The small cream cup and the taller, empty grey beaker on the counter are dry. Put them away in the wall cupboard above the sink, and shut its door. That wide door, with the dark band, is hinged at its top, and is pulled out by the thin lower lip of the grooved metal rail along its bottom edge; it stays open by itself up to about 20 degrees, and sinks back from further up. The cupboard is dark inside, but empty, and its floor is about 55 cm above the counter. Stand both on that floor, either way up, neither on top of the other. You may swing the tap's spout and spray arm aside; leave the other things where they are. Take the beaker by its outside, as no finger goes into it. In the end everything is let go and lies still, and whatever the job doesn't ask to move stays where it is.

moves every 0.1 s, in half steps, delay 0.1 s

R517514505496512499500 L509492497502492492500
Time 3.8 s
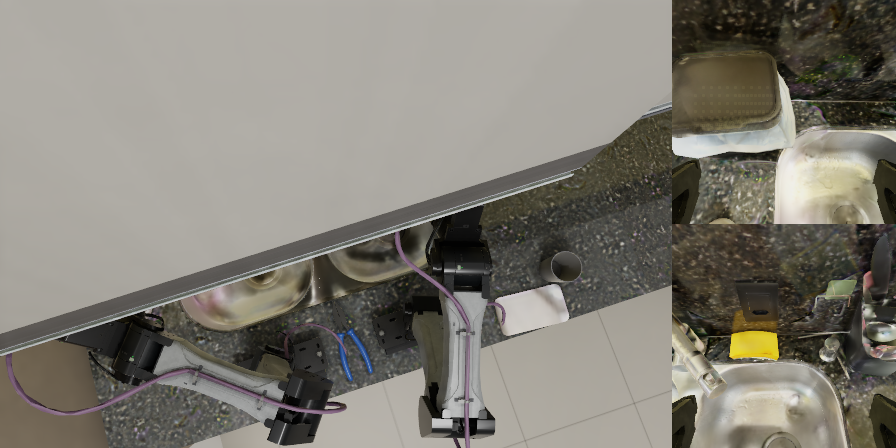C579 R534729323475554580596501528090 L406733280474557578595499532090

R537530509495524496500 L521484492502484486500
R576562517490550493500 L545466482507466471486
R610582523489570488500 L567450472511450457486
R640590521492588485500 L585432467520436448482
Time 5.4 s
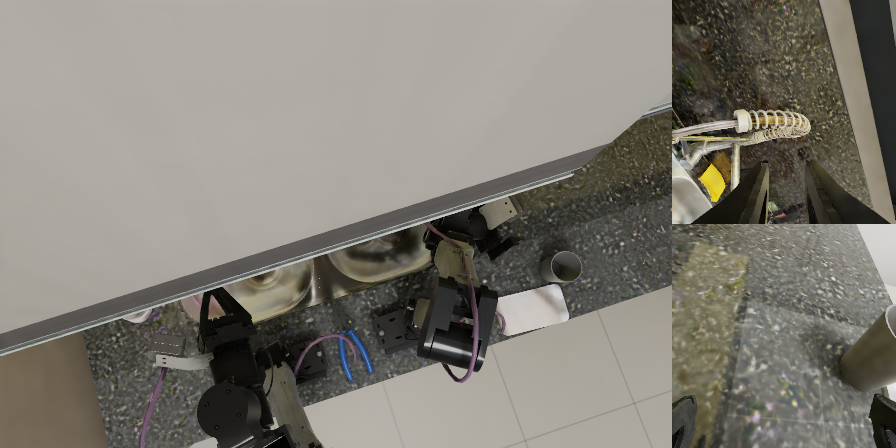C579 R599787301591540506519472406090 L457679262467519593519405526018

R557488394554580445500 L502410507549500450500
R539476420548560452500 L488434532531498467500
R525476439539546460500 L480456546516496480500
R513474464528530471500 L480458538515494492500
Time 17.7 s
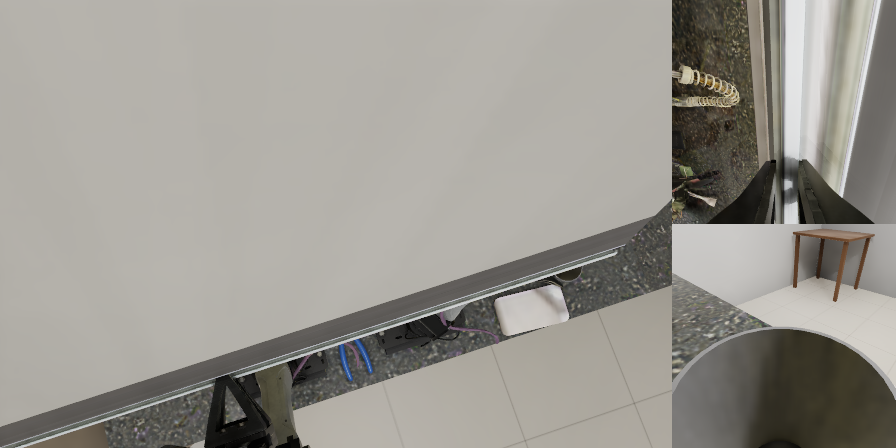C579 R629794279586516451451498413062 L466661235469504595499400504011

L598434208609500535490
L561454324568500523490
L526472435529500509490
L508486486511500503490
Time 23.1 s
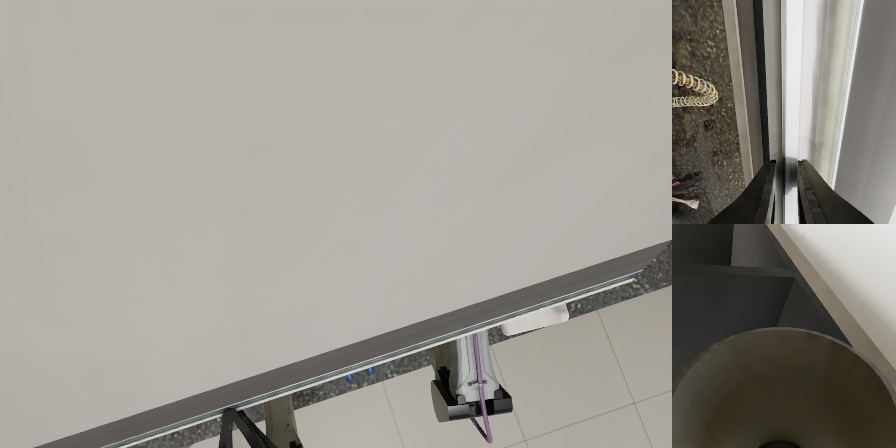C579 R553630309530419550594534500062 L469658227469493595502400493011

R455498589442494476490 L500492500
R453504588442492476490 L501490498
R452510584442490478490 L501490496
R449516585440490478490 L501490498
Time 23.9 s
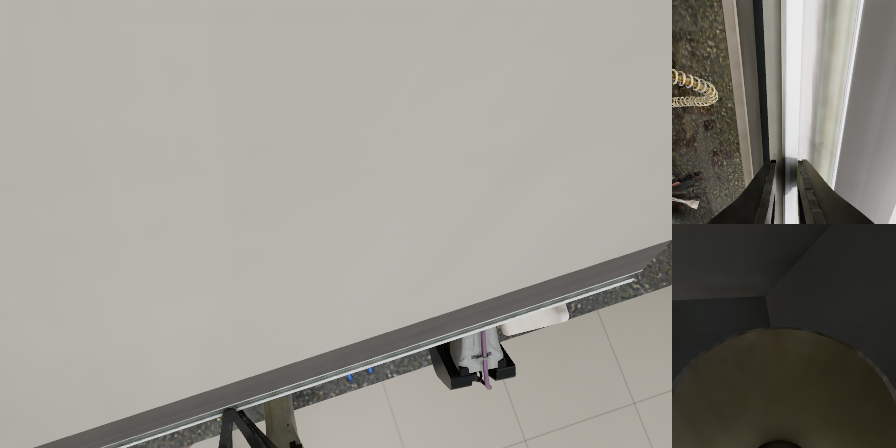C579 R542629338516453587598516490062 L469658227469493595502400493011

R445582552431480479490 L501492498
R447592538432478482490 L501490498
R451604525434478484490 L501490496
R454610515435478487490 L501492498
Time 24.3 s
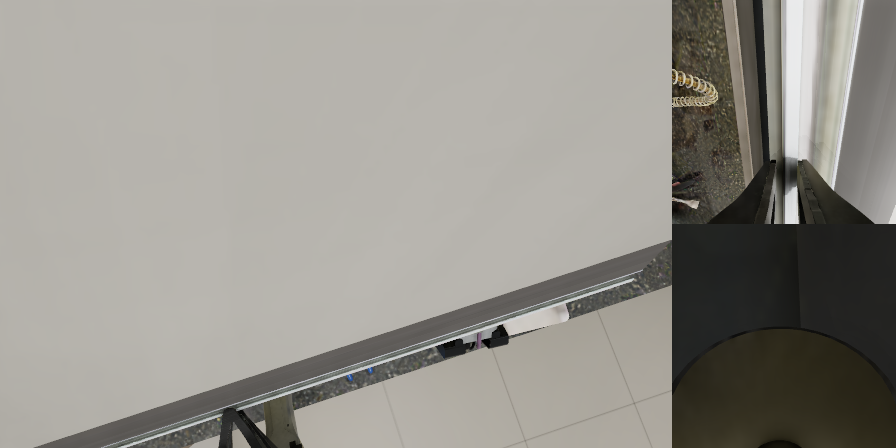C579 R536639350507485599600504494062 L469658227469493595502400493011

R461606505444482492490 L500492500
R472598496453486496490 L500492500
R479578487465490500490 L501490498
R484552485476492503490 L501490498
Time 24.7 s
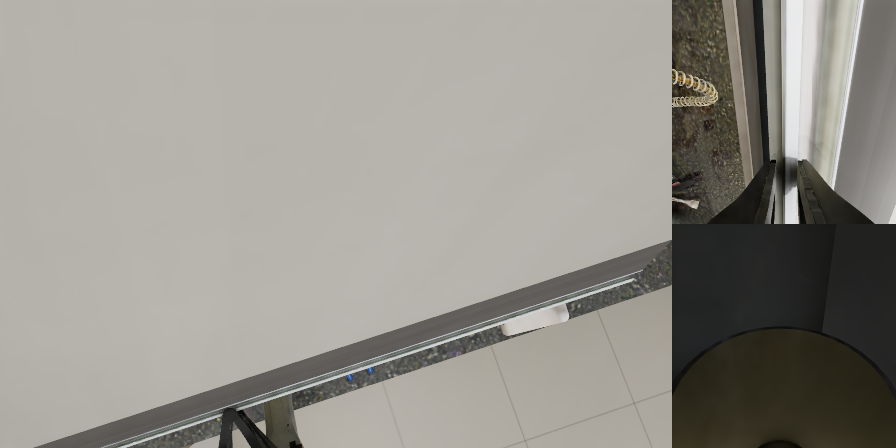C579 R533653352502509600600498498062 L469658227469493595502400493011

R486528483486492504490 L501490496
R486514483494492505490 L501490498
R486508485497492503490 L501490498
R486508485497492503490 L500492500
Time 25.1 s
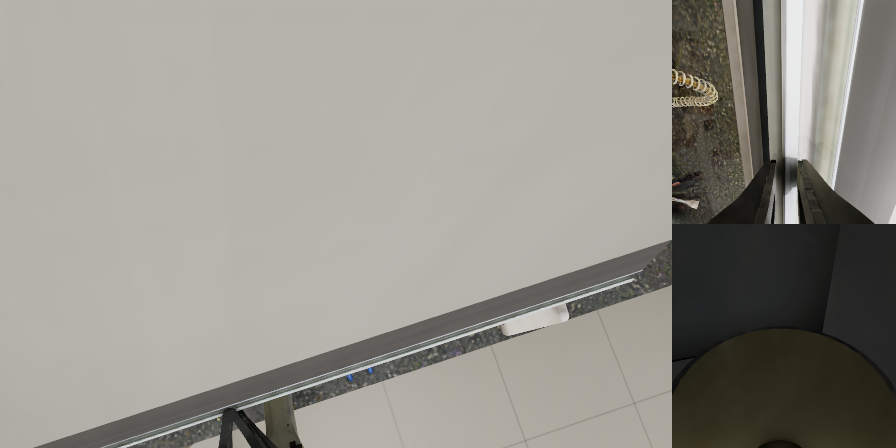C579 R532658352502515599600498498062 L469658227469493595502400493011

R488508486495494503490 L501492498
R487508488495494503490 L500492500
R488508486495494503490 L501490498
R487508488495494503490 L501490498
R487508488495494503490 L501490498
R489508488495494503490 L501492498
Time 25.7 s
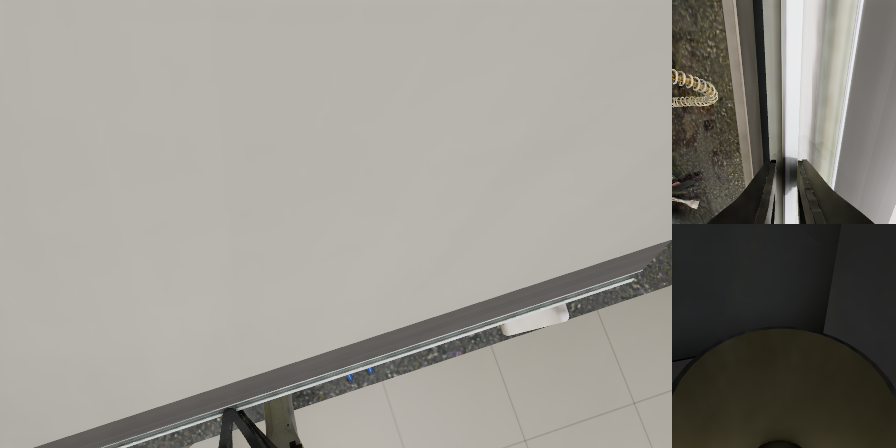C579 R532658352501515599600498499062 L469658227469493595502400493011

R493508489495496503490 L501492498
R495508494 L501490498
R499508498 L501490498
R500508500 L500492500
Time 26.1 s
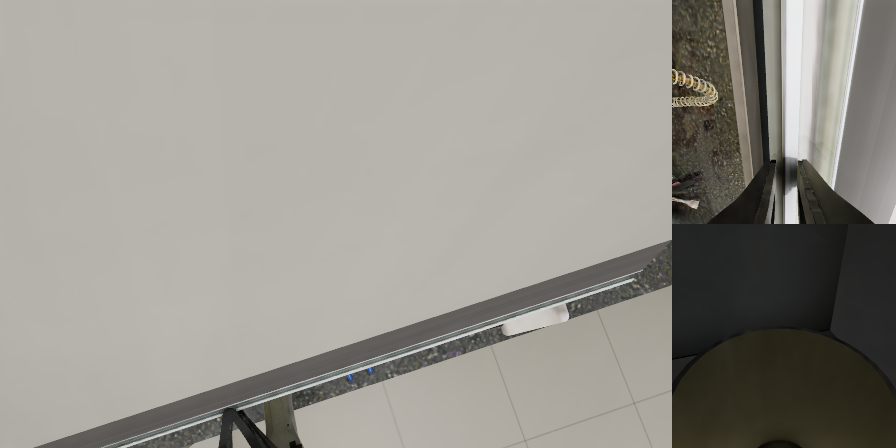C579 R531658350499516599600500501062 L469658227469493595502400493011

R501508502 L500492500
R501506502 L501490498
R501506502 L501490498
R501506502 L501492498
R501506504 L500492500
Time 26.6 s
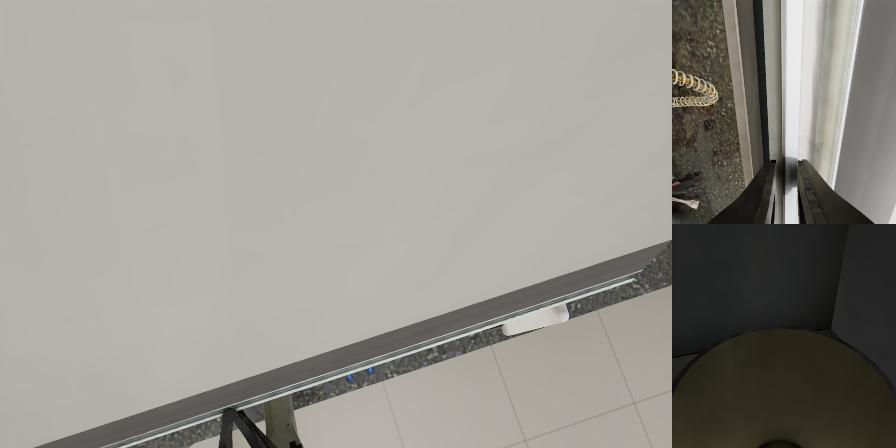C579 R531658350498516599600500501062 L469658227469493595502400493011

R501506504 L501492498
R501506504 L501490498
R501506504 L501490498
R501506504499500498528 L500492500
R501506504498500499528 L500492500
R500502506500500500523 L500492500
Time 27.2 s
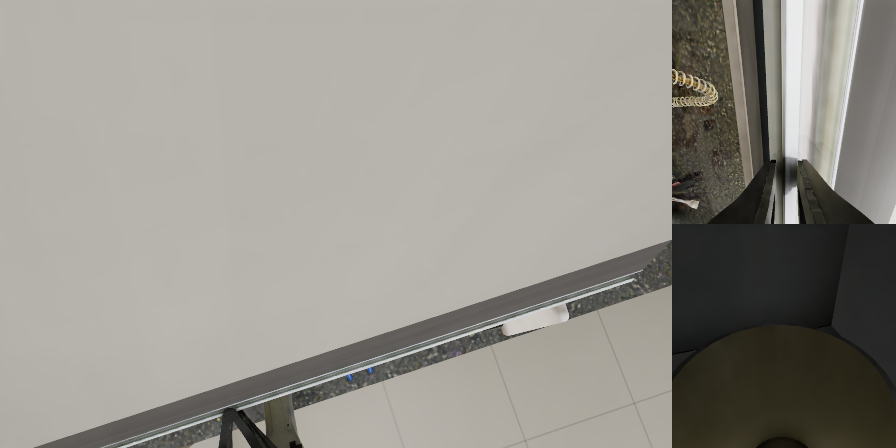C579 R530660350499520598600500502078 L469658227469493595502400493011

R501474502512500502500 L501490498
R502460499518500503500 L501490498
R503458497518500503500 L501490498
R504440487526500504500 L500492500
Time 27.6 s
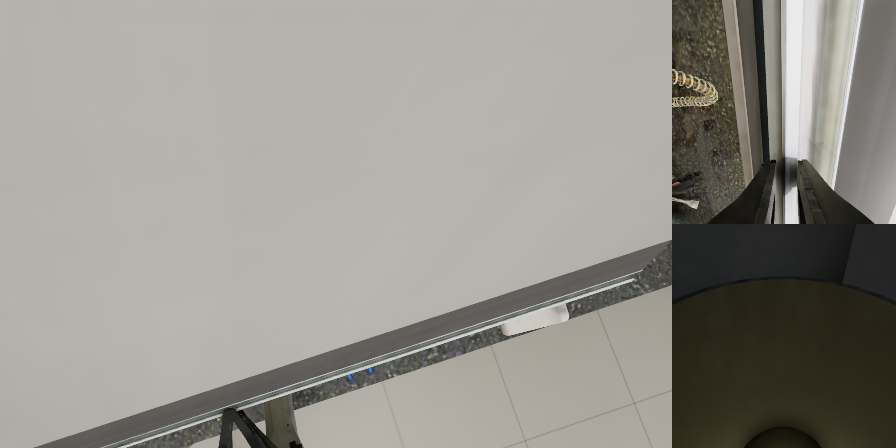C579 R530664351499525597600499501089 L469658227469493595502400493011

R504426478532500503500 L500492500
R505412470541500502500 L501490498
R503400468548500500500 L501490498
R499388462558498503500 L501490498
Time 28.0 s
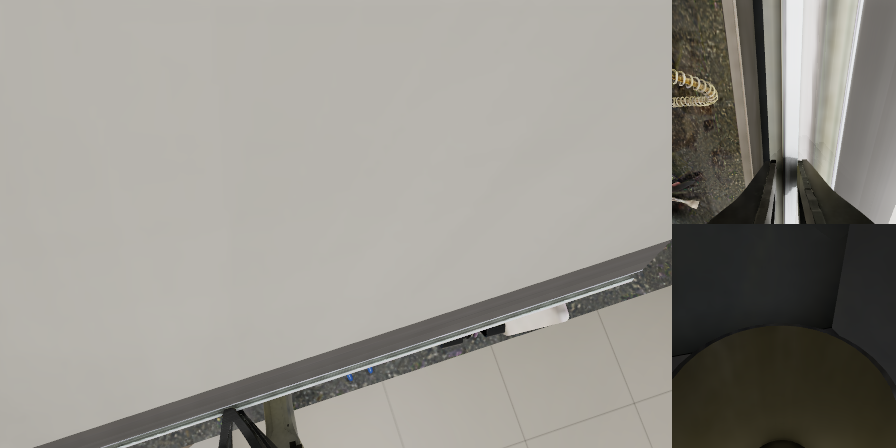C579 R530656348498511599600500502089 L469658227469493595502400493011

R499378456567498506500 L500492500
R498376443574496510500 L501492498
R498372430580494512500 L500492500
R497374413583490515500 L501490498
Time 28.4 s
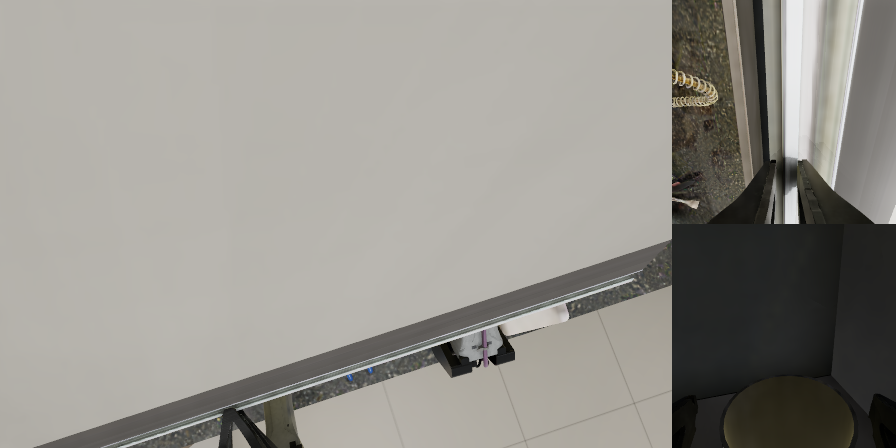C579 R530646343496487599600502505089 L469658227469493595502400493011

R496378403585488517500 L501490498
R495394392583484517500 L501490498
R495408386583484515500 L500492500
R496428388578484513500 L500492500
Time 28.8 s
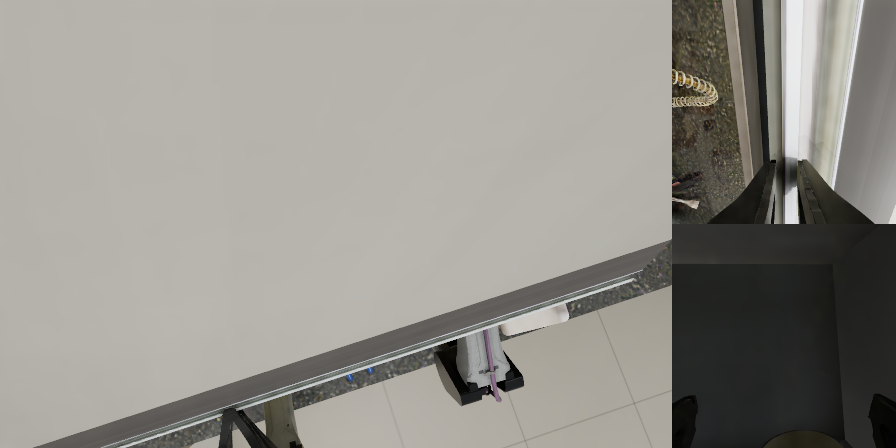C579 R529632330492449586599508513089 L469658227469493595502400493011

R496442388572484511500 L500492500
R497458393567486508500 L501490498
R498474397561486506500 L500492500
R497492399555488504500 L500492500
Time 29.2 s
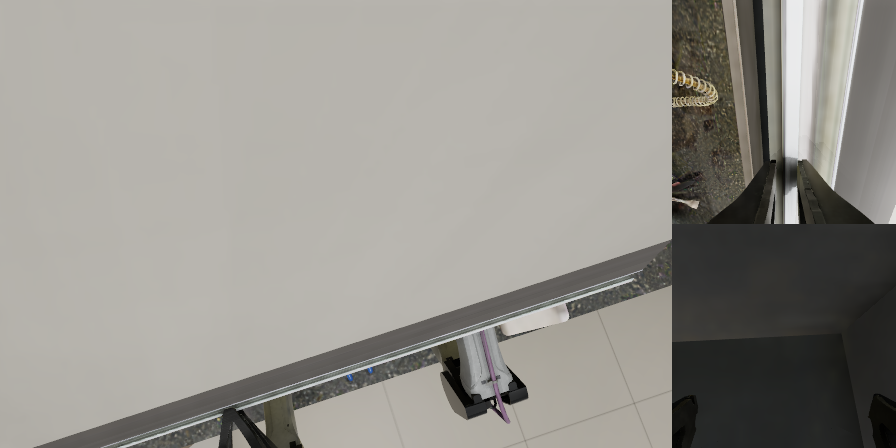C579 R528628317490427567597508523089 L469658227469493595502400493011

R496506401551488503500 L500492500
R495524400548488500500 L501490498
R495538400544490499500 L501490498
R491552403539492495500 L501490498
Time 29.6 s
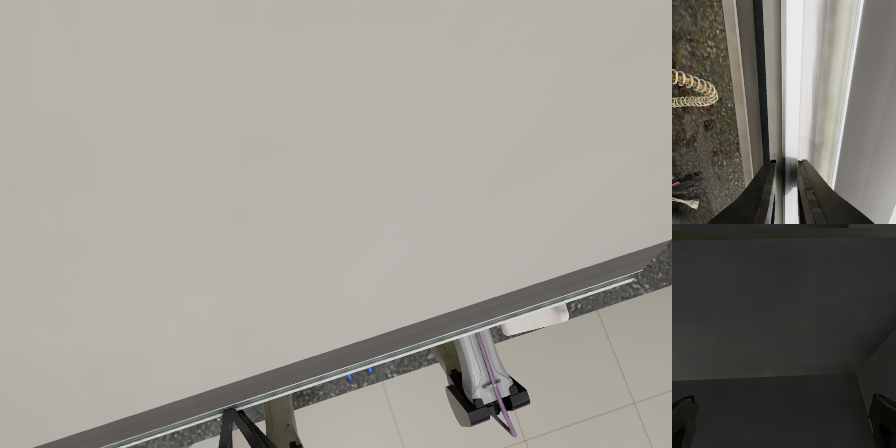C579 R527632302488411545595503532089 L469658227469493595502400493011

R490558409536494492500 L501490498
R486568423529500488500 L501490498
R480576435524502484500 L501492498
R471588450520504481500 L500492500
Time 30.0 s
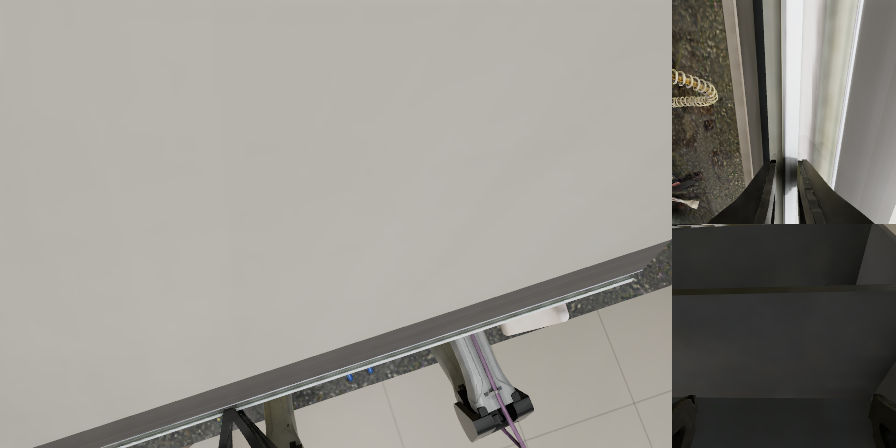C579 R527643286483405527593494535089 L469658227469493595502400493011

R462596468515506479500 L500492500
R446612479512504474500 L500492500
R437618479511502470500 L500492500
R424616475510494466500 L500492500
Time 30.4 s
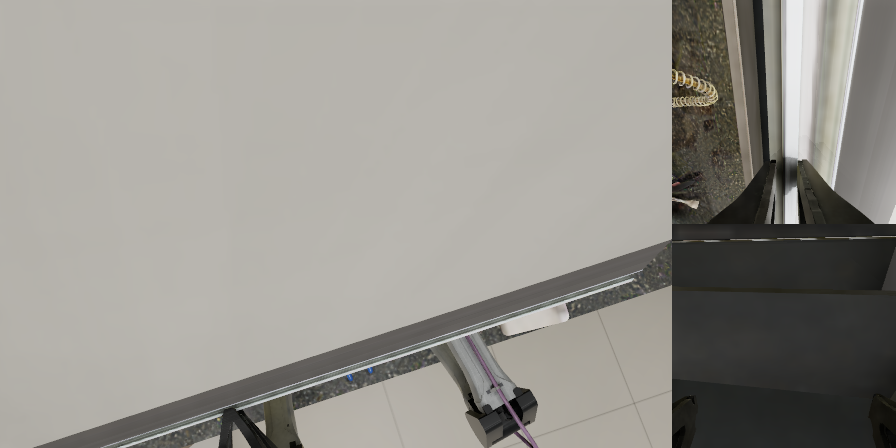C579 R521658282474406521592483536089 L469658227469493595502400493011

R414610472512486462500 L500492500
R404598473508474461500 L500492500
R399592476506470460500 L500492500
R386592482496462457500 L500492500
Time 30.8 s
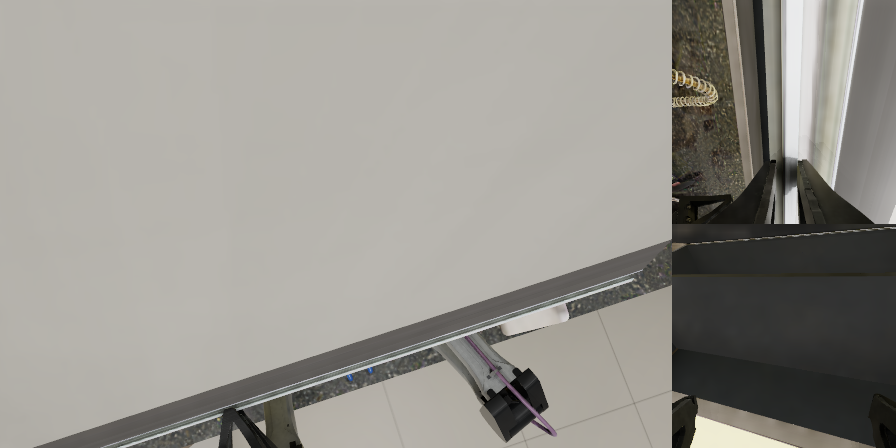C579 R509675276456411512582466545089 L469658227469493595502400493011

R381596485490458455500 L500492500
R370606482483452451500 L500492500
R360616479478446447500 L500492500
R354628471471444443500 L500492500
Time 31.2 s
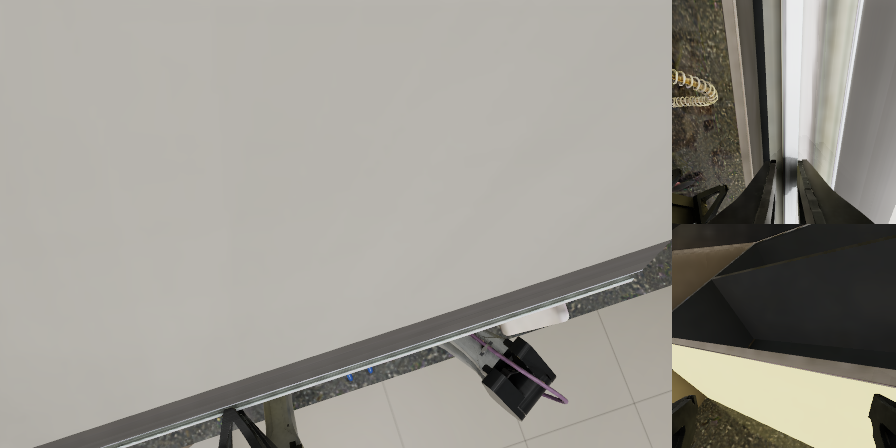C579 R491689272436423501559452565089 L469658227469493595502400493011

R353634466468444440500 L500492500
R357638461464448439500 L500492500
R362640460462452438500 L500492500
R364642459462460440500 L500492500
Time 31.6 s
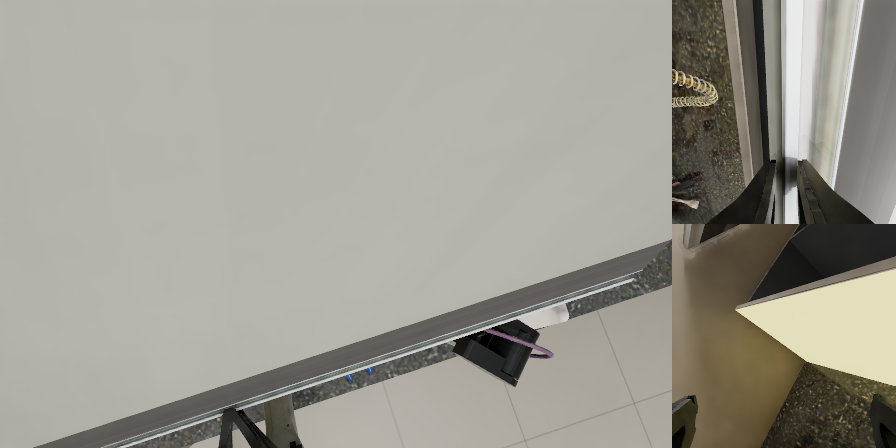C579 R468710266417445489521452585089 L469658227469493595502400493011

R368636460463466443500 L500492500
R371632463464474445500 L500492500
R373632470466482446500 L500492500
R373638485467492448500 L500492500
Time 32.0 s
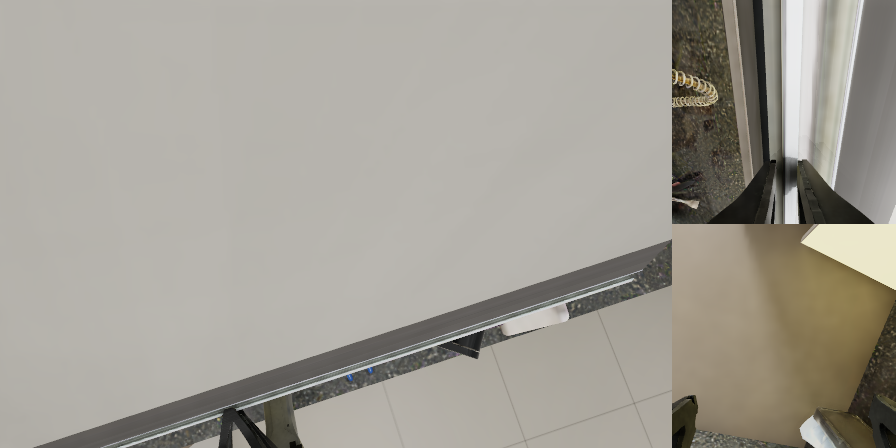C579 R447732258407470478489467594089 L469658227469493595502400493011

R374644495469500449500 L500492500
R376650509473508452500 L500492500
R377650513476512455500 L500492500
R382652517479516458500 L500492500
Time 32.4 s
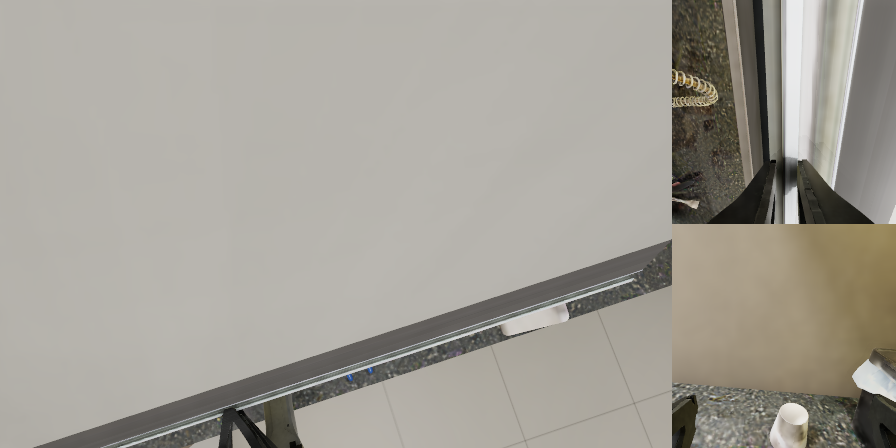C579 R427755255403492477479484596089 L469658227469493595502400493011

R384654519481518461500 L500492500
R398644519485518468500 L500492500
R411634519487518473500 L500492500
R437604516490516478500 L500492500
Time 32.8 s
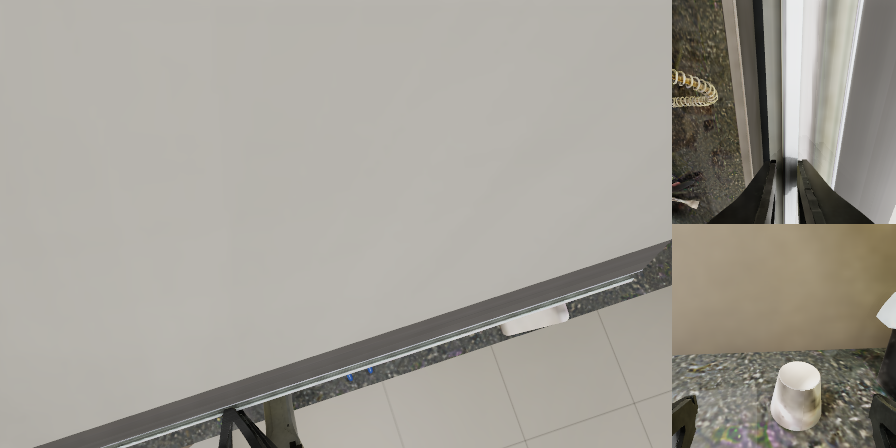C579 R408780257402509484483497599089 L469658227469493595502400493011

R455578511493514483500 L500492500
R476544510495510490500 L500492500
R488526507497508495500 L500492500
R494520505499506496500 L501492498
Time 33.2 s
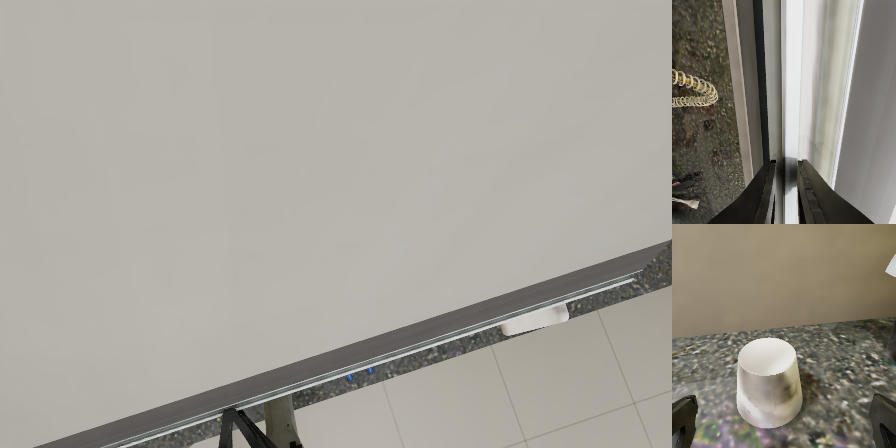C579 R403787258402514488488500599089 L469658227469493595502400493011

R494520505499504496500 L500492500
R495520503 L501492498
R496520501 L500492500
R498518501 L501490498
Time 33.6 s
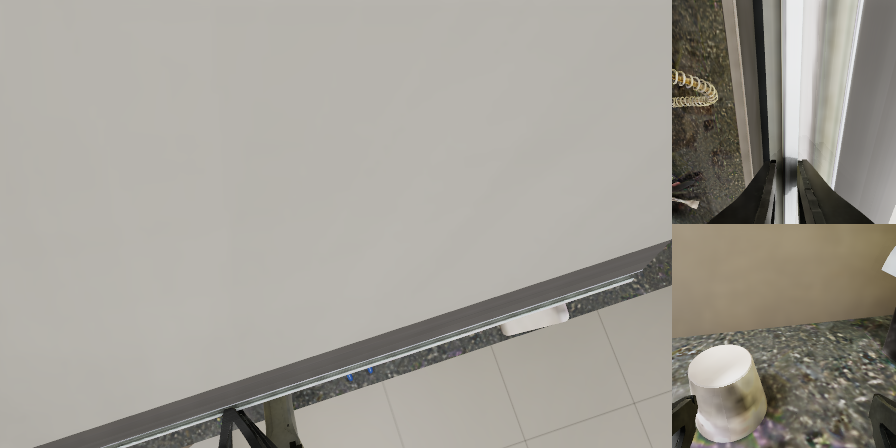C579 R402788258402514489489500599089 L469658227469493595502400493011

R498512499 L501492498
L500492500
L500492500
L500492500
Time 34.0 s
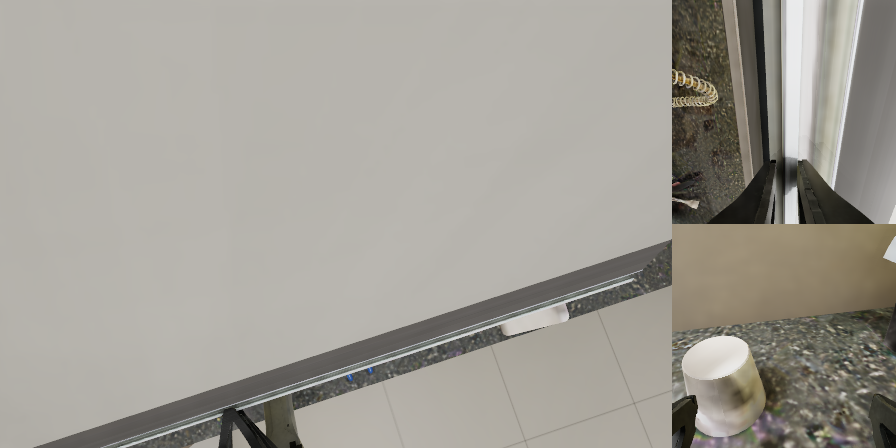C579 R402790258402516490490500599089 L469658227469493595502400493011

L500492500
L500492500
R503502470500480500500 L500492500
R506502439500460500500 L501492498
R501508427500454500500 L501492498
R495514427500454500500 L501492498
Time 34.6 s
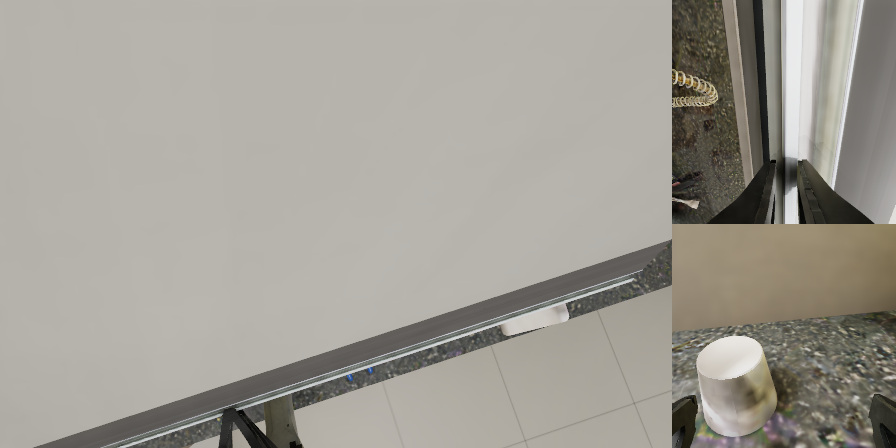C579 R402790255403515482482501598089 L469658227469493595502400493011

R471524443502466499500 L501490498
R454534457502474499500 L500492500
R446534465502480499500 L500492500
R449532470502482499500 L500492500
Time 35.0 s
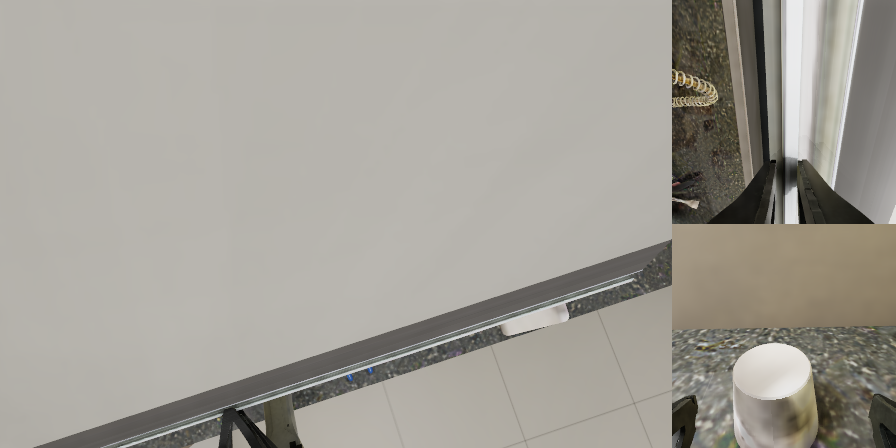C579 R394794247407514467467502594089 L469658227469493595502400493011

R458524473503486497500 L500492500
R466516475503488497500 L500492500
R473510477503490497500 L500492500
R479510481503490497500 L500492500
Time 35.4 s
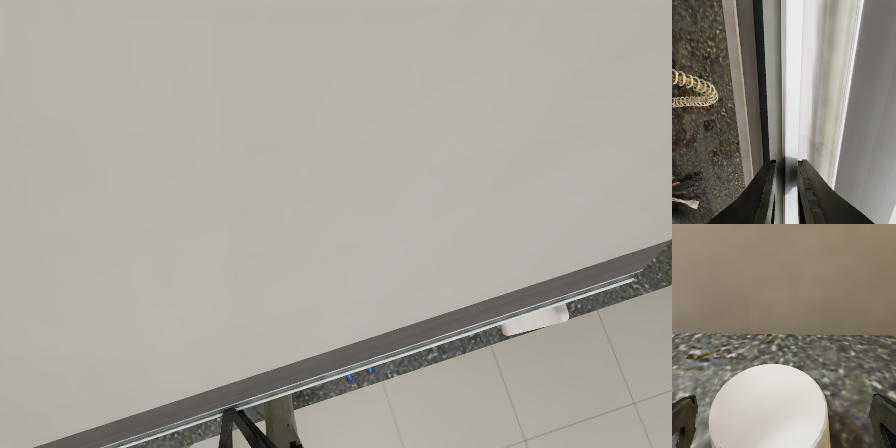C579 R387796244408514463463502593089 L469658227469493595502400493011

R489512486503492497500 L500492500
R498512491503494497500 L500492500
R504510493502494499500 L501490498
R504506493502494499500 L501490498
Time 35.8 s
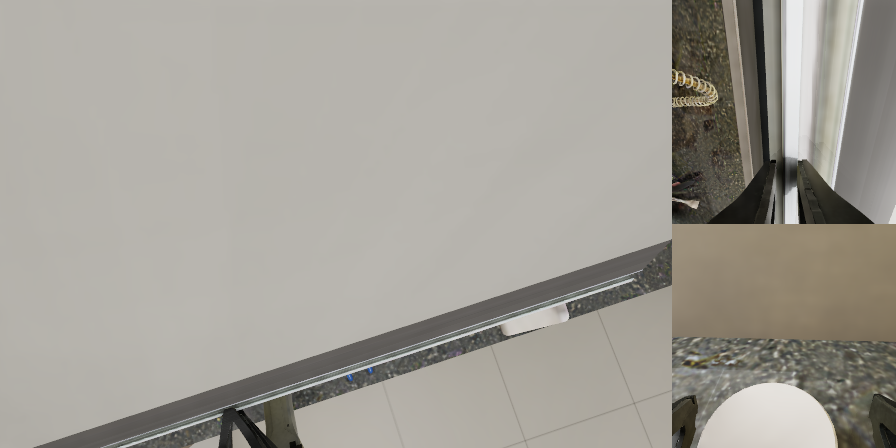C579 R385796243409515462462502592089 L469658227469493595502400493011

R504506493502494501500 L501492498
R502504492 L500492500
R502502494 L500492500
L501492498
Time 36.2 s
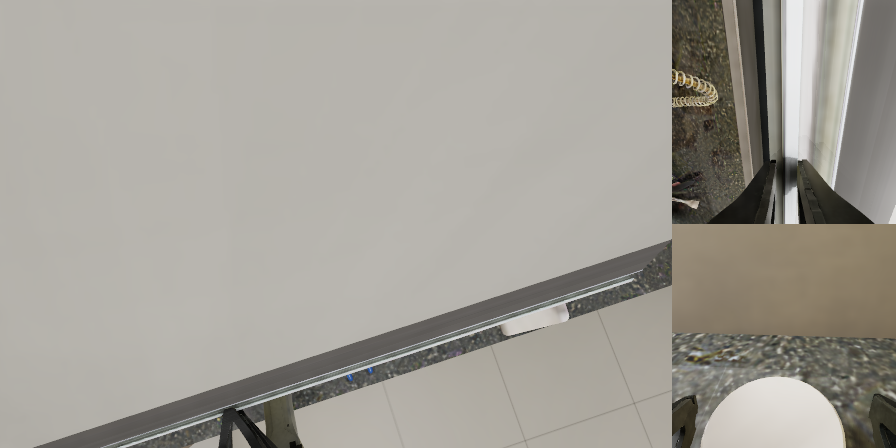C579 R386797243409516461461502592089 L469658227469493595502400493011

L501492498
L501490498
L501490498
L500492500
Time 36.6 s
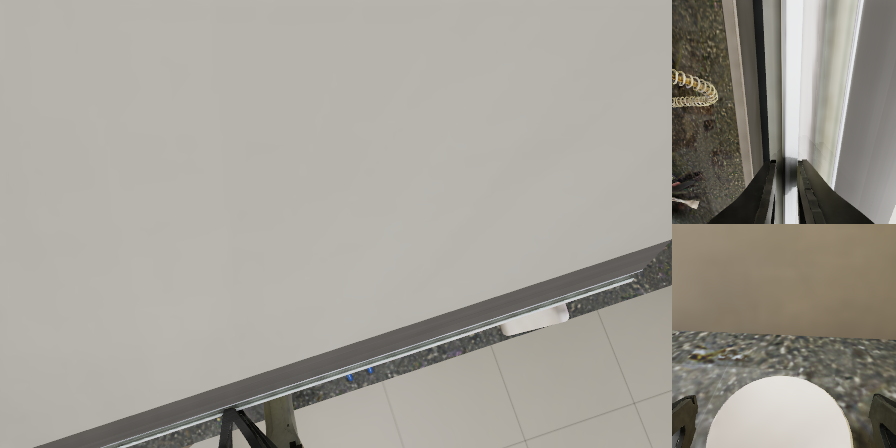C579 R386797242410516460459502591089 L469658227469493595502400493011

L500492500
R499498502500500500460 L500492500
R499498502500500500460 L500492500
R499498502500500500462 L500492500
R499500502500500500477 L500492500
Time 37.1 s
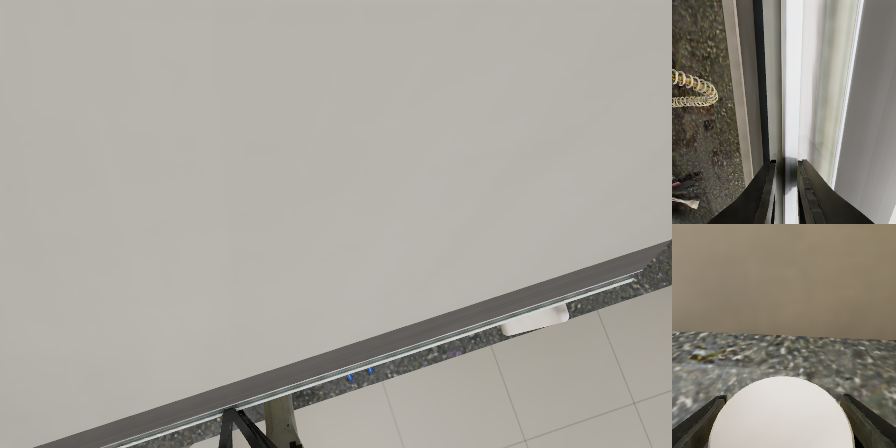C579 R386797242410516460459502591057 L469658227469493595502400493011

R499498502500502500477 L500492500
R499498502500502500477 L500492500
R499476502 L500492500
R499454502 L500492500
R520406508501502502490 L500492500
R541360517502502507490 L500492500
